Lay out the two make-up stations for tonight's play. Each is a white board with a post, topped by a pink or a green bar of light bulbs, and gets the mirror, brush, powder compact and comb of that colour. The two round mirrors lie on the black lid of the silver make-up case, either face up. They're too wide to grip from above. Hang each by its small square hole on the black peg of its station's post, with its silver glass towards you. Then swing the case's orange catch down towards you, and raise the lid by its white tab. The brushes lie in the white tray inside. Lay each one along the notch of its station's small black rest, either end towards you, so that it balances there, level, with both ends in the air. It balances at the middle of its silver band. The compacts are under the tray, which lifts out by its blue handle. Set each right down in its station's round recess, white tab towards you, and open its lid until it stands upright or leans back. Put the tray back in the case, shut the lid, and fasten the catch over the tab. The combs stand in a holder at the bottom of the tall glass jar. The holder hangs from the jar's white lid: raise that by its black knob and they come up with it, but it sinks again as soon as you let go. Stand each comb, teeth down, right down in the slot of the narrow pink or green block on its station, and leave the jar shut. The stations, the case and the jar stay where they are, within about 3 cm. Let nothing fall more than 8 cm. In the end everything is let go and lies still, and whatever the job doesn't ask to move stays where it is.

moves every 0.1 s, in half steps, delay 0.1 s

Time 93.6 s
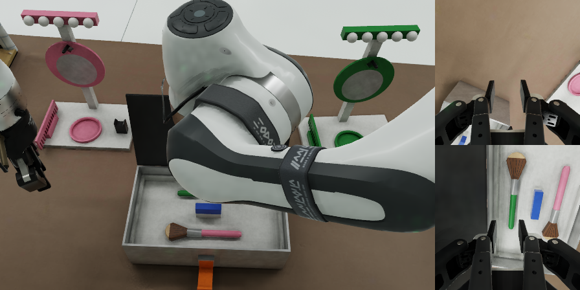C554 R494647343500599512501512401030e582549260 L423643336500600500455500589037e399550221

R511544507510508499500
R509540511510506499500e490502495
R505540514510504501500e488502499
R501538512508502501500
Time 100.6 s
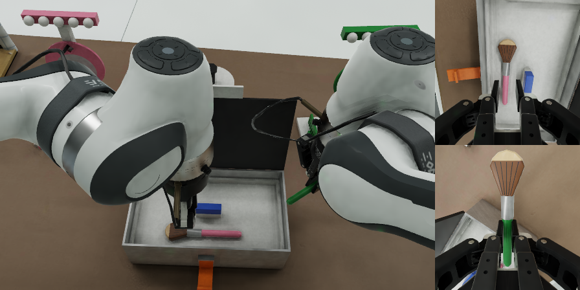C554 R546649337496599511557511418012e599543231 L489650323502600500499500600024e407545244

R557480483499470506490 L538564503
R563482488497466506490 L526584504
R549482490499474506490 L518572502
R553484503499472508490 L512548501
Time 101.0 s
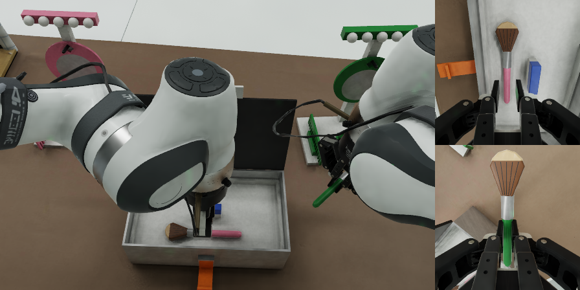C554 R556649337495599509568510427012e602543228 L495659323502600499502501600024e410545252

R556484517499466508490 L508522501
R550486518499468506490 L504504504504500504500
R549488534497468506490 L502496504507500505500
R544490548497466506490 L502494504507500505500
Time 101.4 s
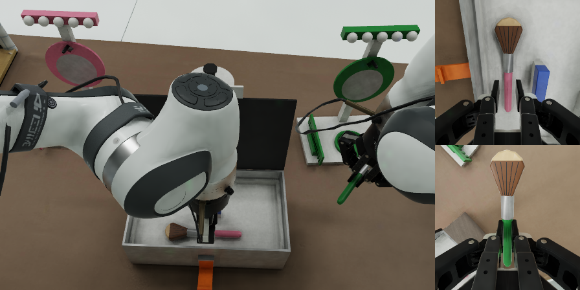C554 R566649340493599509578511438012e604543229 L496664322502600497502503600024e411546257

R537492553497468506490 L502494504507500505500
R542498565497466506490 L504494504
R545504572495466507490 L504494502
R547508574495464507490 L502496502
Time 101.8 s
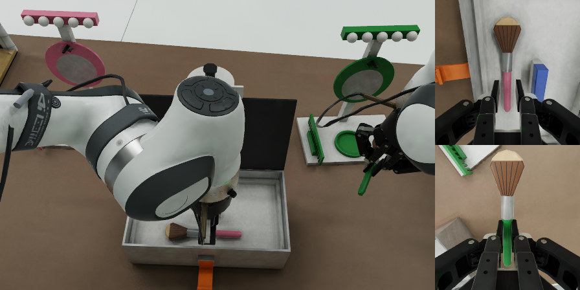C554 R574649347490599508587512452012e605543233 L497663323500600500503500600024e411546257

R553510576495464507490
R557514575497462506490
R556514571497464506490
R560516569497464506490
